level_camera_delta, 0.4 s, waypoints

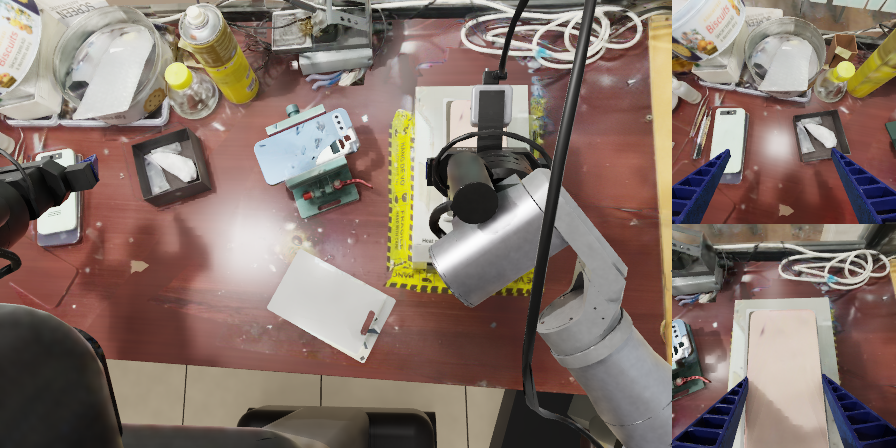R 101 703 258, 3 78 62, 100 0 -5, 74. L -471 667 255, -9 75 66, 99 0 13, 103. Camera 883, -12 97 23, 99 13 0

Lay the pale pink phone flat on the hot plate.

R499503499500500500514 L500500500500500500501
